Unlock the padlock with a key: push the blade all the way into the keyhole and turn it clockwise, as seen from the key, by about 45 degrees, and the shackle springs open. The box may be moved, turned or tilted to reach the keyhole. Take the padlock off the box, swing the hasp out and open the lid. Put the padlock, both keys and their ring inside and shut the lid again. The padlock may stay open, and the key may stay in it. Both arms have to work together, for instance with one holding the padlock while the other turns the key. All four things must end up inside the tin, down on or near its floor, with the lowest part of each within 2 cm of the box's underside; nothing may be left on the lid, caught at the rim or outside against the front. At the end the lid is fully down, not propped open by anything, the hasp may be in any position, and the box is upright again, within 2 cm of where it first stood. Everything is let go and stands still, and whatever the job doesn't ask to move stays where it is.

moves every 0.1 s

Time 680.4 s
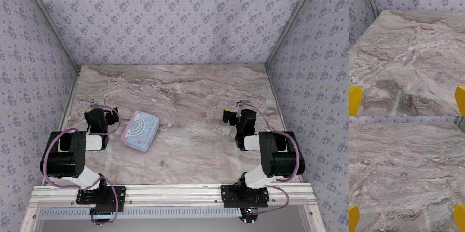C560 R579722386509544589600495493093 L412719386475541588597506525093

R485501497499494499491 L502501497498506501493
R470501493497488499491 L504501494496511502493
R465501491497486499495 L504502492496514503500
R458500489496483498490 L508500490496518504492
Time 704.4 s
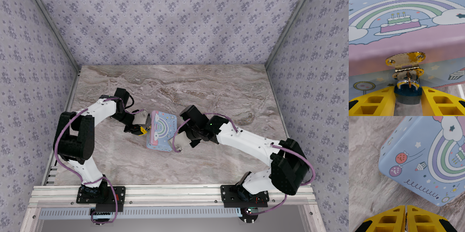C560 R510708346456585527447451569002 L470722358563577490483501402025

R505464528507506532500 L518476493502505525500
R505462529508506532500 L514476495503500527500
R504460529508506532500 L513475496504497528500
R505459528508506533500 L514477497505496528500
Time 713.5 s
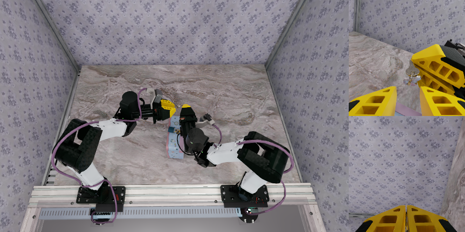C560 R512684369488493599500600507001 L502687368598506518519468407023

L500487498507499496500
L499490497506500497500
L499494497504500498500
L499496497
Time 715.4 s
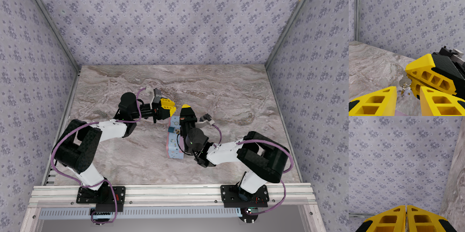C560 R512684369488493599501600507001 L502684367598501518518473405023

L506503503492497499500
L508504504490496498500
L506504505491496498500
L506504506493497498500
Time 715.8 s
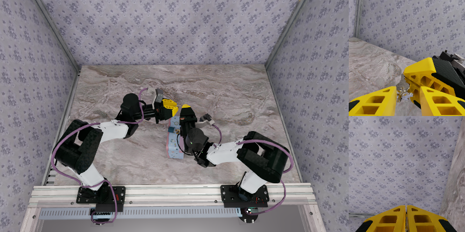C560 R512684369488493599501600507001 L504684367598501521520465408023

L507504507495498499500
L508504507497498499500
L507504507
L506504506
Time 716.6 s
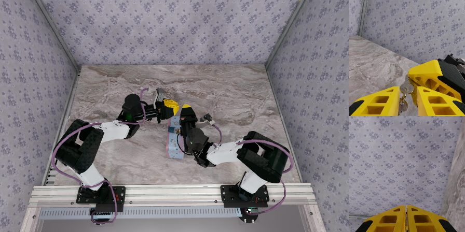C560 R512684370489493599500600507001 L505685368597502524523462411016

L504502503500502500494
L503499502501501499495
R498499499 L502499502501501499495
R497499499 L501499502501500499495
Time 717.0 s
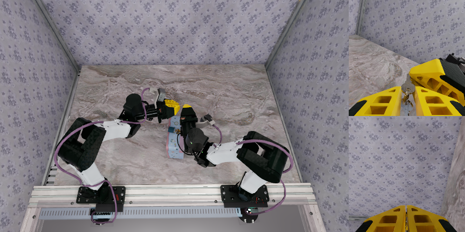C560 R513684370490494599501600506001 L506685369597501522521462410013

R497499499 L500498501501500500507
R496499499
R496499499
R496499499
R496499499
R497499499
R497499499
R497499499
R497499499
R497499499
R497499499
R497499499
R497499499
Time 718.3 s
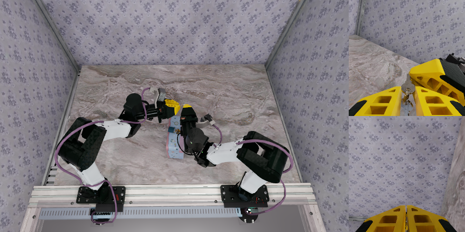C560 R513684370491494599501600506001 L506685369598501522521462410013

R497499499 L500499500500500500514
R497499499 L500499500500500500508
hold
R510500503500506501500 L499501498
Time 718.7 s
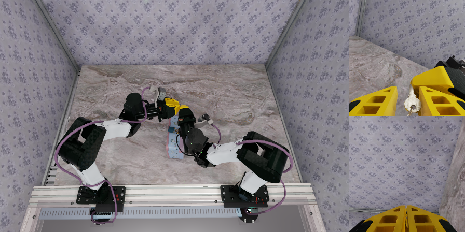C560 R509684369483493598501600507001 L506685369597501522521462410022

R510500503500506501500 L499502498
R510500503500506501500 L499502498
R510500503500506501500 L499502498
R510500503500506501500 L501501499
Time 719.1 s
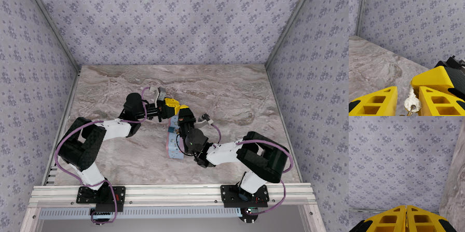C560 R509684369484493598500600507001 L506685369597501522521462410022

R508500502500505500500 L502500500
R507500502500504500500 L503499500
R504501501 L504498501
R502501501 L503498502
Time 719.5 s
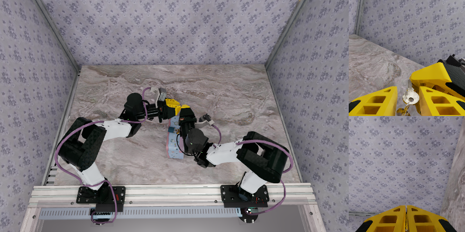C560 R511683369487493599500600507001 L507685369598502522521461410022

L502497503
L501497503
L501497503
L501498503
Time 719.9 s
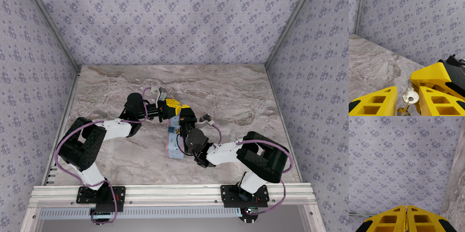C560 R511683369487493599500600507001 L507685369598502521520461410022

L501498502
L501500502
hold
hold
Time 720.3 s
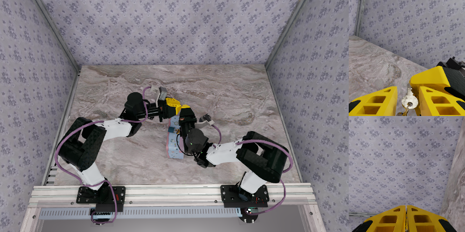C560 R511684369487493599500600507001 L507684369598501522521462410022

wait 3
L497501501
L495502501500499500500
L494502500
L493502499
L494502498
L494502498
L494502498
L494502498
L494502498
L494502498
L495502497500500500495
L495501498500500500495
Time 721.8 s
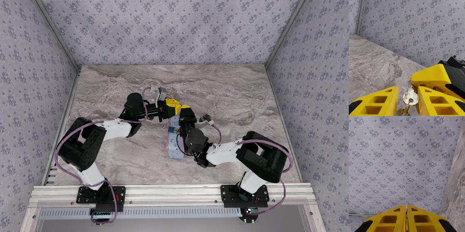C560 R511684369487493599501600507001 L507685369597502522521461410018

L497499498501500499494
L498499500501500499494
L498499500500500500494
L499500501500500500495
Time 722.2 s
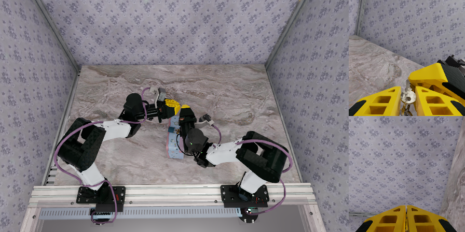C560 R511684369487493599501600507001 L506685369597501522521462410014

L499500501500500500495
L499500501500499500495
L499500501500499500507
hold
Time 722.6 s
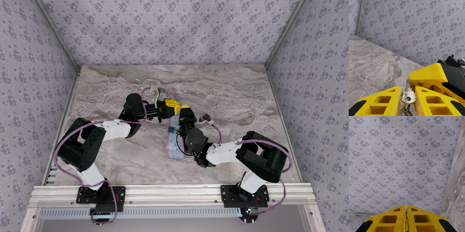C560 R511684369487493599501600507001 L506685369597501522521462410014

hold
hold
R501500499500500500509
R501500499500500500509
R501500499500500500507
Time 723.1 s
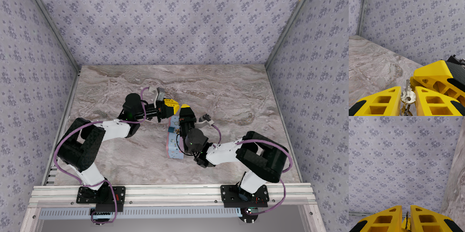C560 R511684369487493599501600507008 L505685369597501523522462410014

L502499498
L503499497
L503499498
R501500500500500500507 L503500498
R501500500500500500507 L502500499
hold
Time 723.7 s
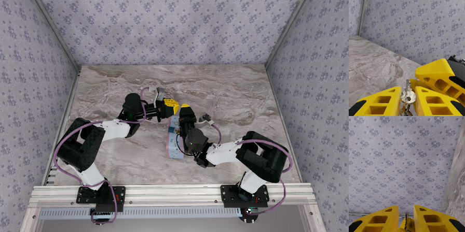C560 R511684369487493599501600507015 L505685369597501523522462410014

hold
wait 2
R507501495501499498500
R513502491501498496500
R513503489503494492500 L488504494502501501500
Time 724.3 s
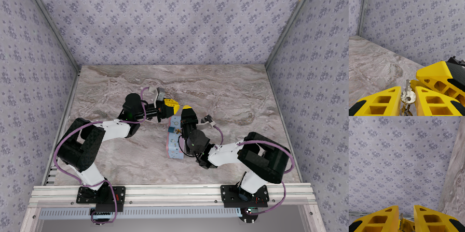C560 R514685368487494599504600507015 L505685369597501523522462410014

R507500490506490489500 L475509488505502502500
R497500492507487487500 L466516480509503504500
R490499492508484485500 L464518477514505505500
R488496493508485488500 L473515477514507505500
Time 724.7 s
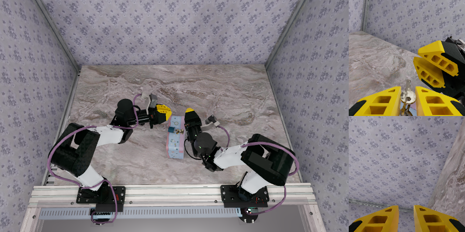C560 R516688366477493597517598511015 L496690364597505524524467409014

R488495492508485488505 L477517474516508506500
R488496492508485488505 L476520473518509506500
R489496492508485488500 L475523471518509507500
R489497492509485488500 L474525471518509507500
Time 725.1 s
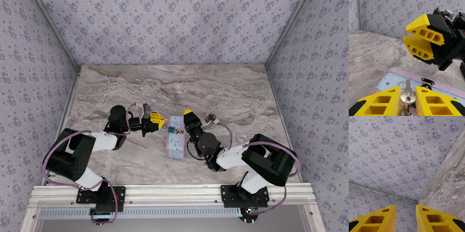C560 R514689365466493594528594518019 L489697357598508520522483404014

R488496491509485488500 L475526469519509508500
R488496490509485488500 L475528469517509508500
R488497490509483486500 L483522477510508506500
R488497489510481484500 L491515485504507504500
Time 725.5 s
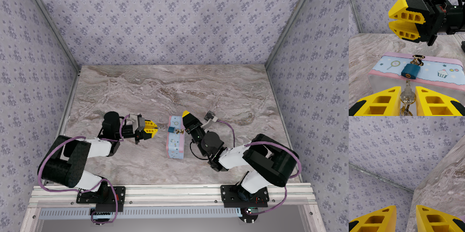C560 R513690364454492588538589527019 L483702350598512518518503402014

R487500488510480482505 L496510490500506502500
R484505487509479479505 L497508492497504501500
R483510486509478477505 L497506493496504501500
R483512485508478476500 L497506494495503500500
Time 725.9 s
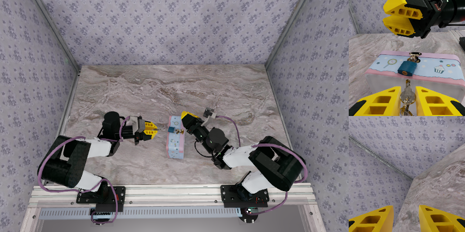C560 R511690363439494579547578541025 L482703349598513516515505401014

R484513485508478476500 L497505495496503500500
R484513484508478476500 L498504496497502500500
R484512485508478477500 L499504497497501500500
R483510486508478478500 L500504499
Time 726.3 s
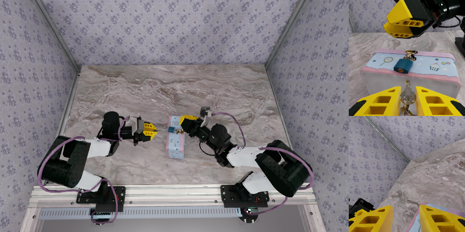C560 R509695360426506568555563554026 L482703348598513513513503401014

R482506488509478478505 L500503500
R483502489510478479505 L500502501
R484502489510478479500 L500502501
R485504488510479479500 L500502501
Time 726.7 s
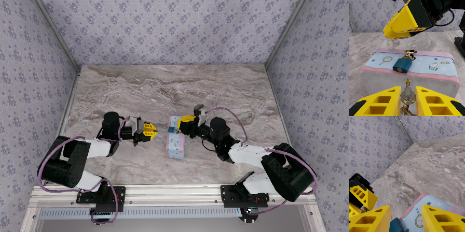C560 R506697358418517555556547569030 L482704348598513513513502401014

R486505487509479479500
R487505487509479479500
R489505488509479479505
R489505488509479479505
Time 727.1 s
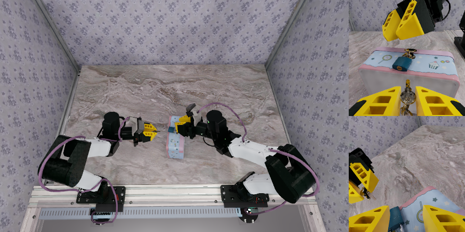C560 R504699356415531542551530581034 L482704348598513513513501401014

R489506487509479479500
R490506486508479481500
R491507487505483485500
R491510487504483485500
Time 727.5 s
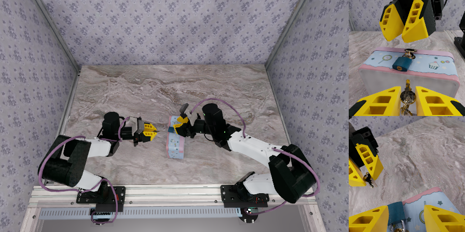C560 R502699355416543533541514590035 L482704348598513513513501401014

R491512488504483483500
R491509490503486486500
R491508488503484485505
R491510487504483484505
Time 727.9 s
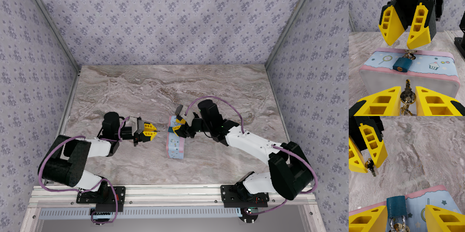C560 R502701354419553525532503595038 L482704348598513513513502401014

R491509490503486486500
R493508491501490491500
R496507493499494494500
R496505495499496497500
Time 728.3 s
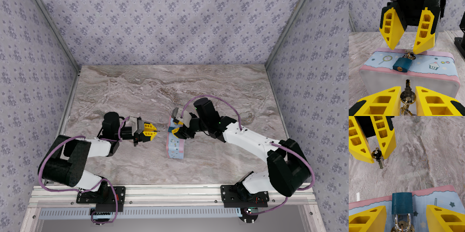C560 R501703352422559520524499597039 L482704348598513513513502401014

R495502497499497498500
R494500498
R495500499
R497499499
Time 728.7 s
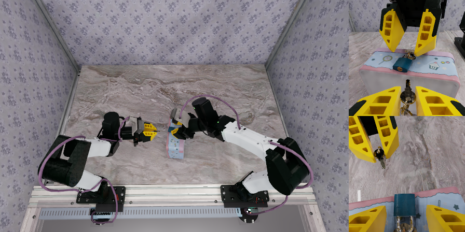C560 R500703351423561518522499598039 L482704348598513513513502401014

hold
hold
hold
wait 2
R496505500
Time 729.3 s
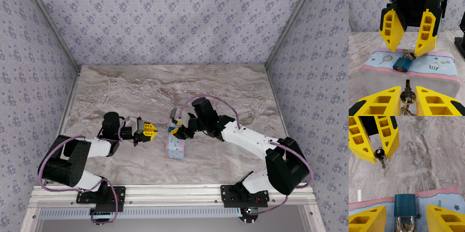C560 R500703351423561518522499598039 L482704348598513513513502401014

R494508501498500500500
R493509501
R493507503
R493503505
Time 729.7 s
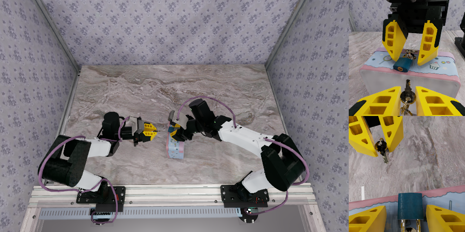C560 R499707350424564515520501598039 L482704348598513513513502401014

R493503506501501502500
R494503506501502502500
R495504505
R496506504
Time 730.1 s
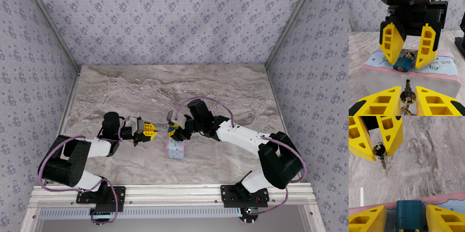C560 R497708351423562515519500598039 L482704348598513513513502401014

R498506503
R500506503
R501506502
R501506502
R501506502499502500492
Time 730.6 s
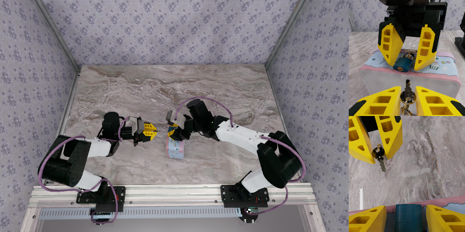C560 R496708351423562515519500598038 L482704348598513513513502401014

R501506502499502500492
R502506501499502500484
R503506500499502500484
R503506499499501499484
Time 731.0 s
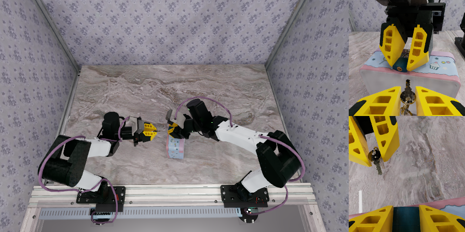C560 R496708352422561516521500598024 L482704348598513513513502401014

R503506498499501499485
R503506498499500498492
R503506498499500498492
R504506498499500498492
